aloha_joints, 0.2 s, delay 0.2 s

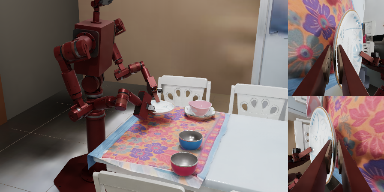R joints 112 -90 -65 -98 43 98 5, 440 -244 96, 44 64 -63, -10 -66 -74, 7. L joints 56 100 -28 -89 -8 61 -89, 436 -50 95, 47 -62 -63, 13 -66 74, 8. Base. Head -31 53. Camera 737 -2043 863, -18 92 -34, 98 19 0
[0.979, 1.738, -0.493, -1.558, -0.148, 1.063, -1.559, 0.10, 1.954, -1.579, -1.131, -1.716, 0.756, 1.719, 0.092, 0.10, 0.000, 0.000, 0.000, -0.534, 0.919]

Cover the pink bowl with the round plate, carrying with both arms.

[0.905, 1.726, -0.534, -1.549, -0.234, 1.083, -1.528, 0.00, 2.050, -1.588, -1.162, -1.678, 0.706, 1.738, 0.143, 0.00, 0.000, 0.000, -0.001, -0.533, 0.919]
